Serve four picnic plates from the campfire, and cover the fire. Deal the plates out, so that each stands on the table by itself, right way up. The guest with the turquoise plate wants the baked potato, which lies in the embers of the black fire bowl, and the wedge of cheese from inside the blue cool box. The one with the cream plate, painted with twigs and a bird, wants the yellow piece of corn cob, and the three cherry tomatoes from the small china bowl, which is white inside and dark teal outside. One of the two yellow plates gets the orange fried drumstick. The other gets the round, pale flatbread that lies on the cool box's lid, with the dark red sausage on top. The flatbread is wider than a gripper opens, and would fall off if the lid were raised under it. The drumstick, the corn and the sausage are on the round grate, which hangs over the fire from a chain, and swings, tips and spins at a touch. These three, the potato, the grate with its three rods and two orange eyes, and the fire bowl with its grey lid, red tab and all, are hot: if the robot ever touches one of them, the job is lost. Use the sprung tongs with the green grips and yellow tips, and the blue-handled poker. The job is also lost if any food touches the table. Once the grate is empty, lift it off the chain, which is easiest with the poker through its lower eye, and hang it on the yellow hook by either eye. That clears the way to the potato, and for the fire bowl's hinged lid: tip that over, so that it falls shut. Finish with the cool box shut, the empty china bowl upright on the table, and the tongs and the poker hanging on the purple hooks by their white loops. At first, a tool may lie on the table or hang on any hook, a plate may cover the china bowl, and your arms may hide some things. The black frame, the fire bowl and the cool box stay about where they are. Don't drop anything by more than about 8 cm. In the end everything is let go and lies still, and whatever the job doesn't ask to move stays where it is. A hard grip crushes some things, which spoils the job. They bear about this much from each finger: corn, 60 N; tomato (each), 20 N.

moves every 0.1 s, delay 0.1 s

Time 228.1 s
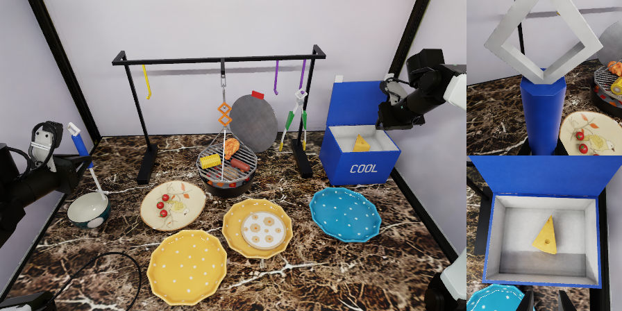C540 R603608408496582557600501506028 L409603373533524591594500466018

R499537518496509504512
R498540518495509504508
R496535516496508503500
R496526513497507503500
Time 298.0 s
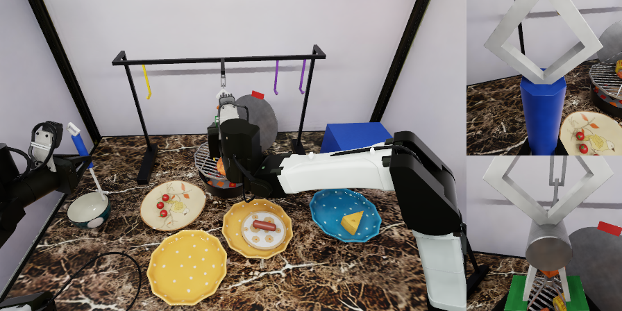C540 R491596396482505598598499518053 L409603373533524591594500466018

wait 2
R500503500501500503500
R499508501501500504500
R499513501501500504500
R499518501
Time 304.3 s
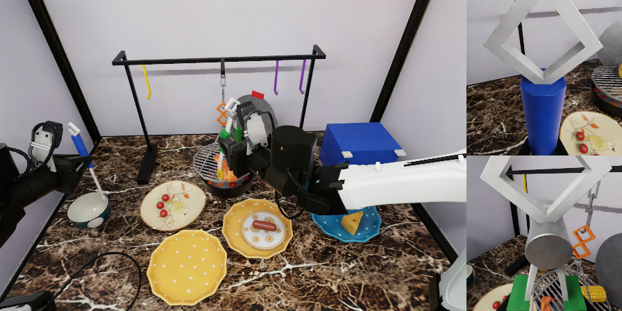C540 R494590374441504580580501559047 L409603373533524591594500466018

R499503501
hold
hold
hold
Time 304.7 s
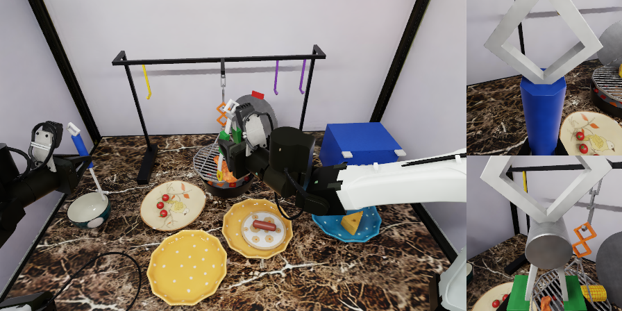C540 R494591374441505580580501560047 L409603373533524591594500466018

hold
R495500492500497501500
R489502483500494502500
R481509469500490502500
R474518457500486501500
R471526450499485500500
R470529449498485499500
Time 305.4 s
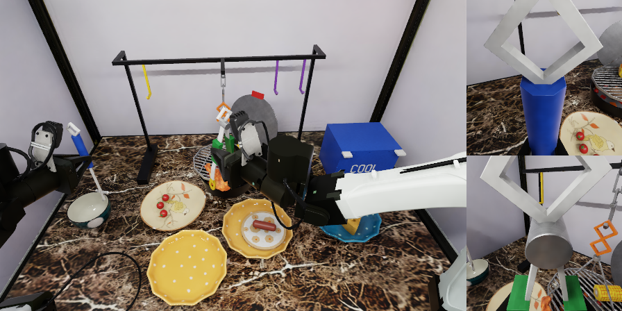C540 R489593365433503575575501567047 L409603373533524591594500466018

R471529450498486499500
R472527450498486500500
R472527450499486500500
R472527449498485500500
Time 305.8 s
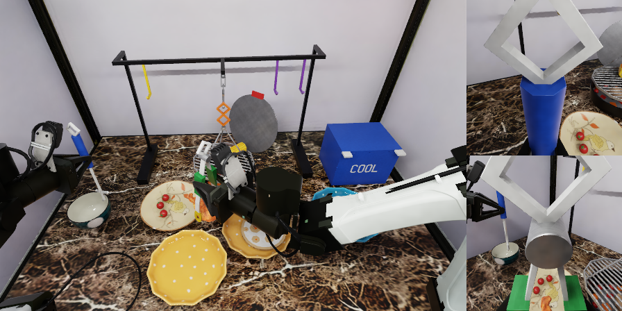C540 R479602350423506563563500577047 L409603373533524591594500466018

R474525454499486501500
R478524458499487501500
R486526473499492502500
R493529485499496502500
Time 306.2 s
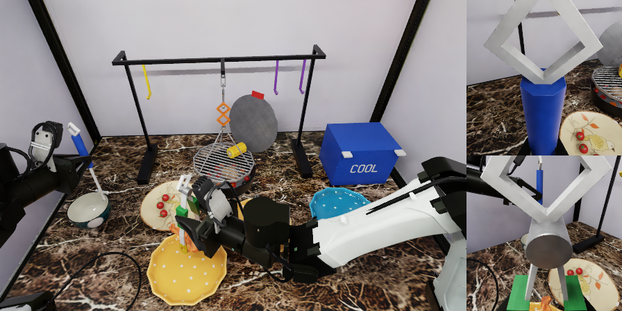C540 R471610335415507552552500586047 L409603373533524591594500466018

R499535494499499500500
R502538498498500498500
R503525499
R503512499
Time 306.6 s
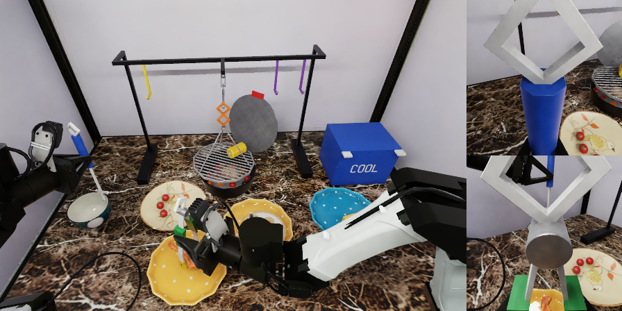C540 R469622333413510549549499587047 L409603373533524591594500466018

R502500499
R502497499
R502499499
R502500499
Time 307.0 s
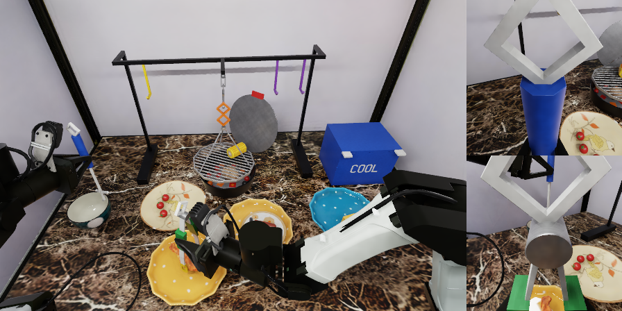C540 R469623333413510549549499587047 L409603373533524591594500466018

R503501499
R502501499
hold
R500498499
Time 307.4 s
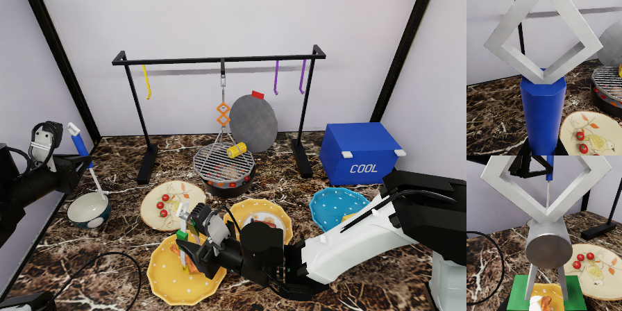C540 R470624333413510549549500587047 L409603373533524591594500466018

R500497499
R500497499
R500498500
R500498501
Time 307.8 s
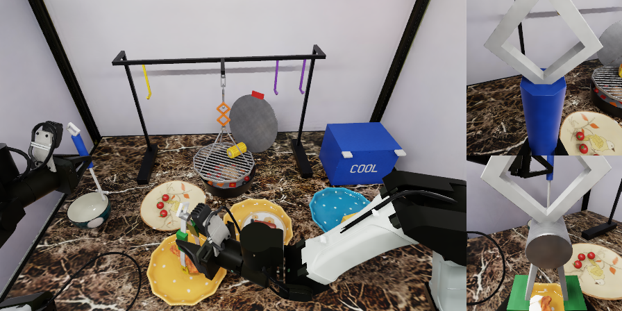C540 R470624332413510549549501587047 L409603373533524591594500466018

R501498501
R500498501
R500498501
R500498501
R500498501
R500498501
R500498501
R500498500
R500498501
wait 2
R500502500
R500507500
R500511500
R500516500
R501522500
R501529500
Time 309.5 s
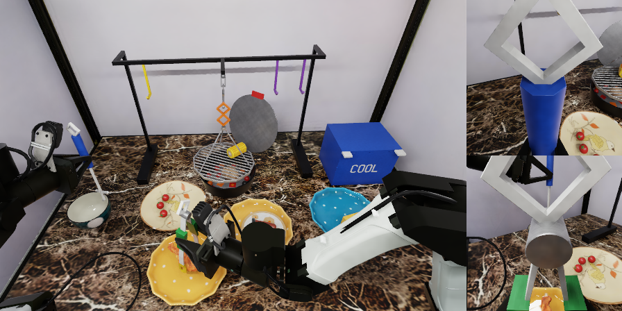C540 R470622332413507549549502587047 L409603373533524591594500466018

R501529500500500496500
R500524500500500496500
R500518500
R501515500
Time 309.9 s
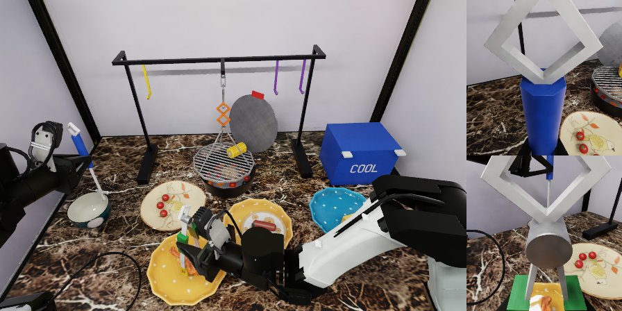C540 R470626332413508549549502587047 L409603373533524591594500466018

R501515500
R501516500500500497500
R501516500500500497500
R501513500
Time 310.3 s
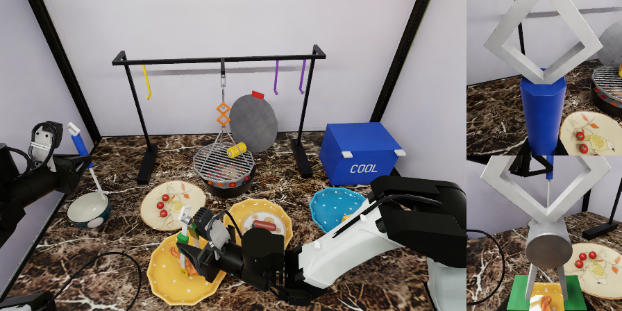C540 R470627332413508549549502587047 L409603373533524591594500466018

R500506500500500498514
R500500501
hold
R500501500500500499491
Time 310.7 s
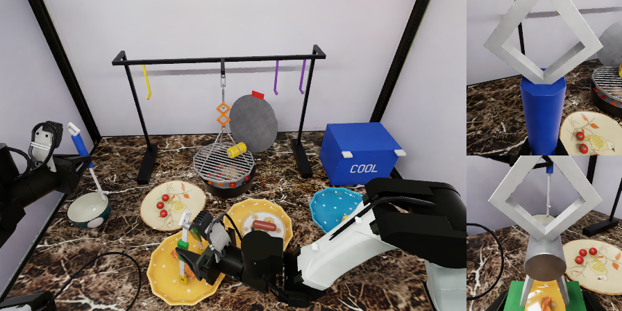C540 R470629332413509549549501587060 L409603373533524591594500466018

R500502500500500499495
R500502500500500498493
R500496500
R500490500
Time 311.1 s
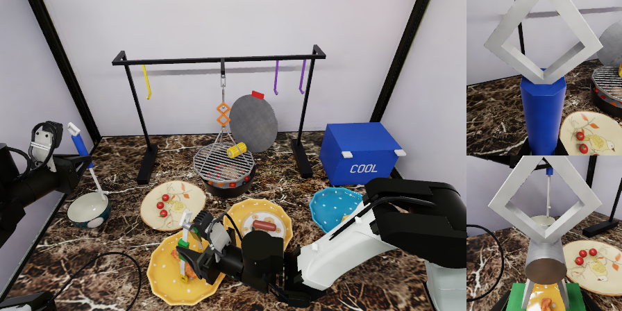C540 R470628332413508549549501587054 L409603373533524591594500466018

R500484500
R500478500
R500467500
R499456500
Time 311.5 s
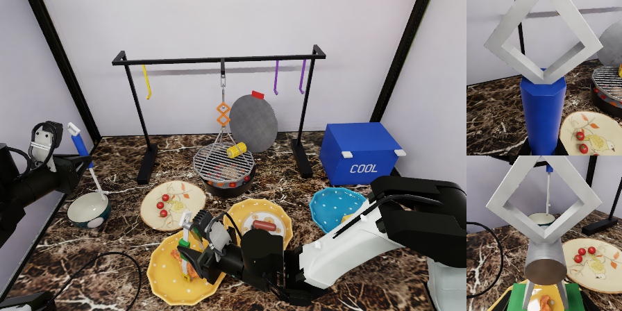C540 R471628332414511549549500587053 L409603373533524591594500466018

R498449501
R496445501500500503500
R496457501500500503500
R497471501
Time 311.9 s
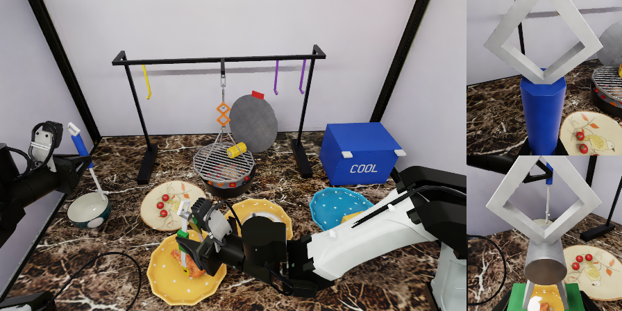C540 R471618332414511549549500587053 L409603373533524591594500466018

R498482500
R498485500
R497482500
R497481500501500504500
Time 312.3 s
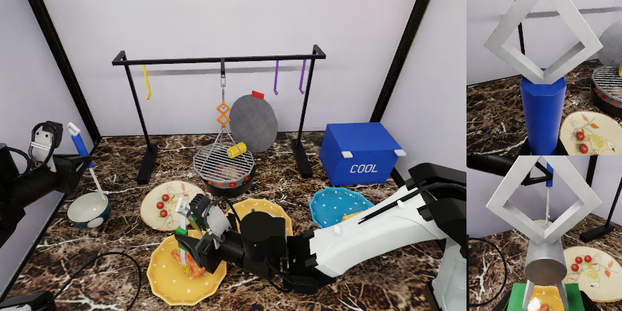C540 R471617332414513549549499587053 L409603373533524591594500466018

R498481500501500504500
R500487500501500503500
R500494500
hold
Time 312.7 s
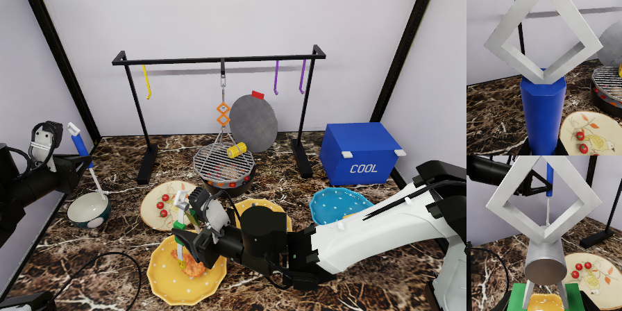C540 R470612332413510549549501587053 L409603373533524591594500466018

R499502500
R499502500
R499502500
R499502500
R500502500
R500502500
R500502500
R500502500
R500502500
R500502500
R500502500
R500502500
R500502500
R500502500
R500502500
R503493502499501500495
R506484504499501500495
R517480513499503501491
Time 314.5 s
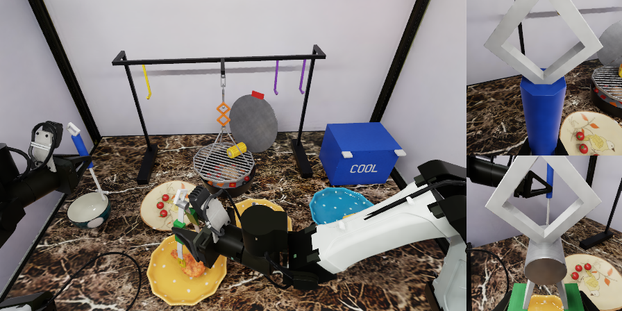C540 R470612332413510549549500587050 L409603373533524591594500466018

R528474521499505502491
R535471526499507503491
R541479531498508501491
R542493530497507498491
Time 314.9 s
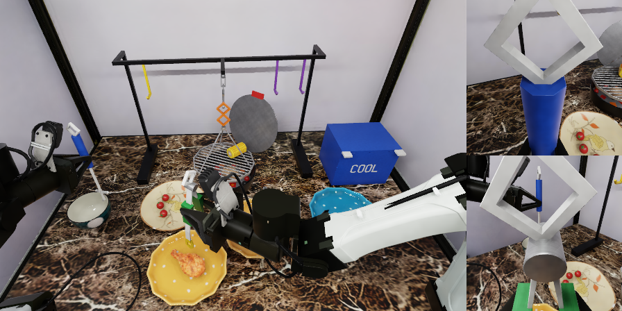C540 R476602338415505553553502585040 L409603373533524591594500466018

R541503530496507496491
R530510521496504495491
R528508521496504496491
R528506521496503496491
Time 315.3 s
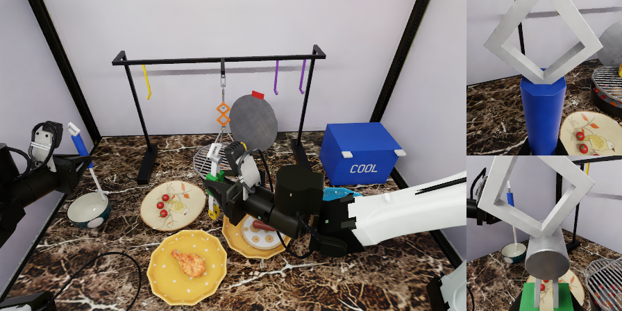C540 R486596348421504561561502579032 L409603373533524591594500466018

R533505526495504496491
R527505521496503497495
R527504522495503498495
R525507523495503498495
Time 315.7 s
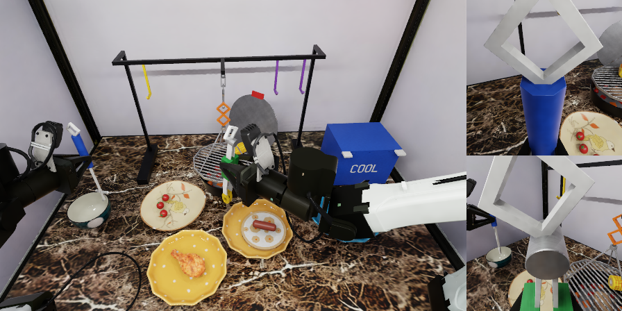C540 R494592357425504566566503575031 L409603373533524591594500466018

R527508528494504497506
R523507522495503498500
R522503523495503499500
R520499524495503500500
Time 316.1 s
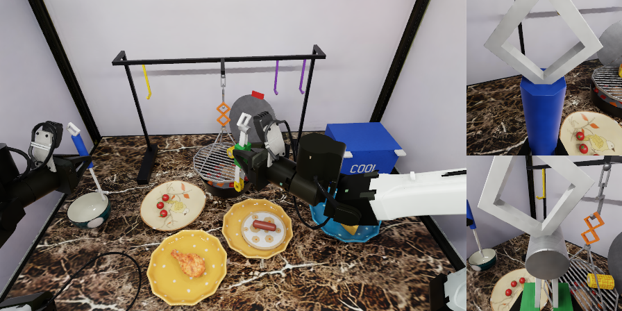C540 R501592366429506570571503571031 L409603373533524591594500466018

R523496531496504500500
R519494526496503501500
R517488527497504503500
R514487528497503503500
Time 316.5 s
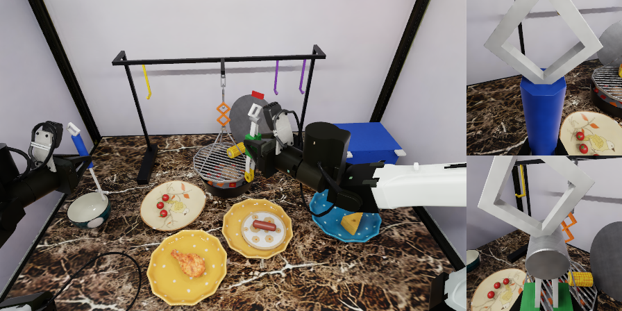C540 R507592375434508575575503566031 L409603373533524591594500466018

R515487535497504503500
R512493529497504502500
R509501532495505501500
R505507534494505500500
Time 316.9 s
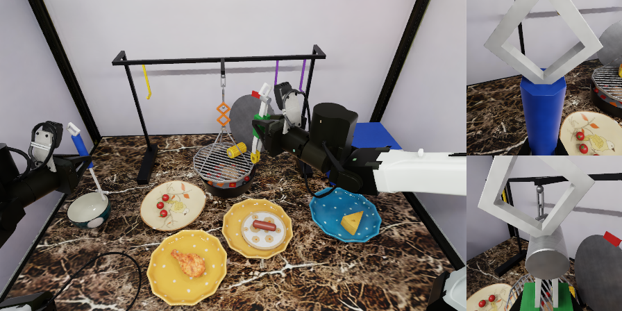C540 R513585385439505579579505561031 L409603373533524591594500466018

R505505542494506501500
R507505534495505501500
R505505535495506501500
R500506536495507502500
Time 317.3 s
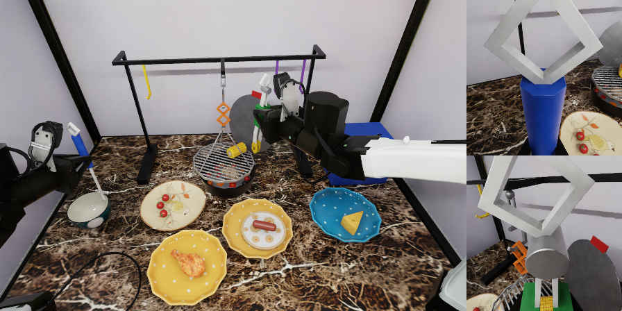C540 R514585395444506582583507556031 L409603373533524591594500466018

R496504543495508502500
R494513541495509502500
R496521537494510501500
R495528523495507501500
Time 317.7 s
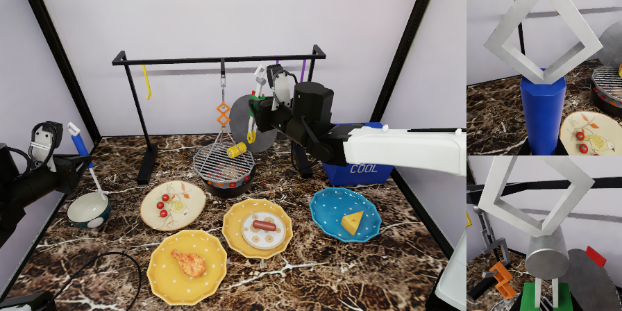C540 R511585406449506586586509551031 L409603373533524591594500466018

R495530514496505501500
R498521506497503502500
R500510503499502503500
R499513501499501503500
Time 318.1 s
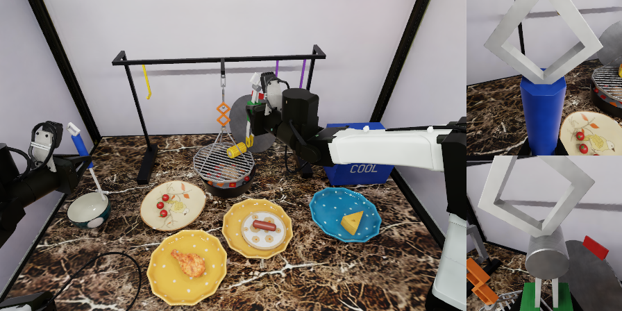C540 R510592411453510588588509546031 L409603373533524591594500466018

R497521500499501503500
R496530497
R495539495
R496536486498500500500
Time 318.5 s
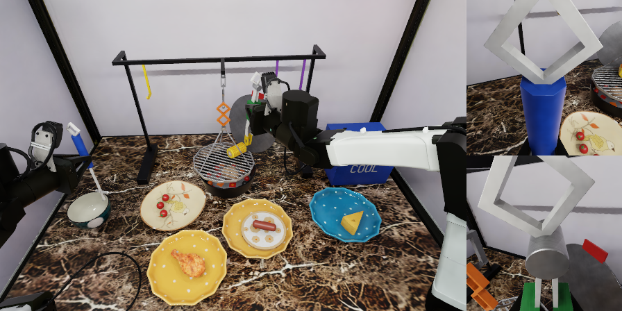C540 R510593411454507588588510546031 L409603373533524591594500466018

R496526480
R496515476501501501500
R495507474503501501500
R495499474504501501500
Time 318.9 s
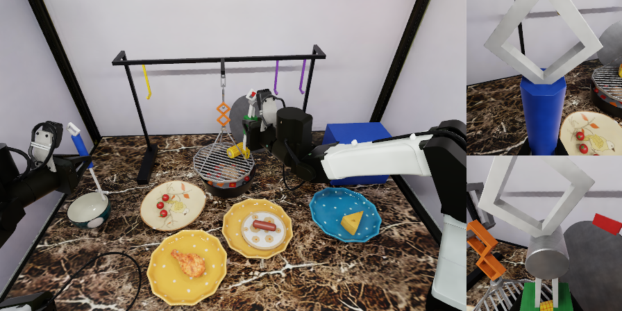C540 R507601406453509588588509546031 L409603373533524591594500466018

R494496475505502501500
R493493476505502500500
R492491477505502500500
R490493479505502499500
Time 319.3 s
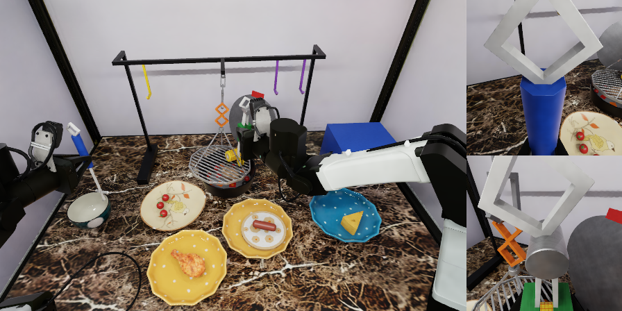C540 R503602399453507588588507546031 L409603373533524591594500466018

R489496481504502498500
R487498485503502498500
R484500488503501497500
R483500492502501497500
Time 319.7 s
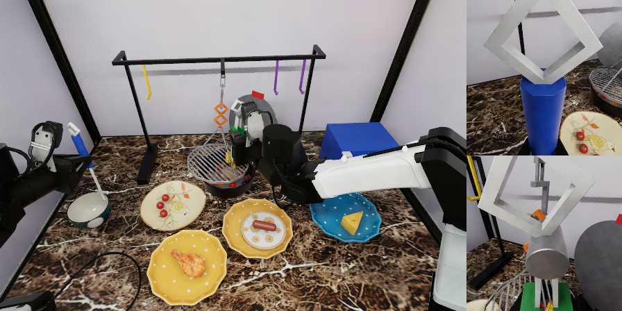C540 R498600393454504588589503546031 L409603373533524591594500466018

R481500496502501497500
R482501498501501497500
R484503499501501497500
R489505500500501497500
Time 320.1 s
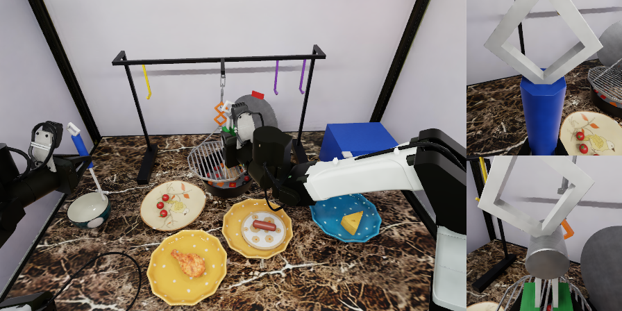C540 R493599392454502589589501546031 L409603373533524591594500466018

R494508500499501497500
R497508500499500497500
R498507500499500497500
R500503498
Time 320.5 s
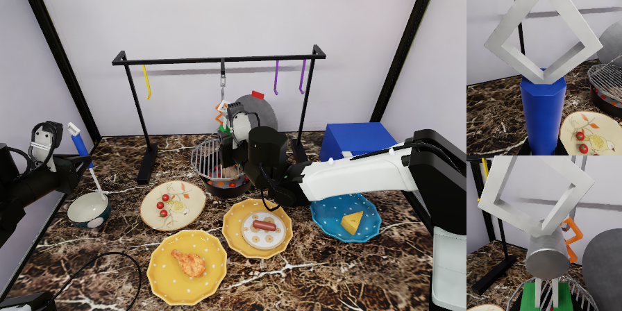C540 R491598392455502589589500545031 L409603373533524591594500466018

R504498496498500498500
R507491492
R511483488498500500500
R516468481
